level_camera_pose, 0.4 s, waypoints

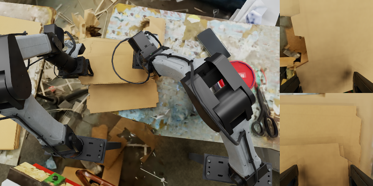R -36 777 325, -19 90 40, 98 21 -3, 60. L -280 769 268, 24 97 -6, 97 -24 1, 61. Camera 868, -7 97 24, 100 7 0
R491694331481590540598521497060 L430692317524597494597476501061

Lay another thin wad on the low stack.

R485687321468584545594533505060 L435692306529596501596471502060
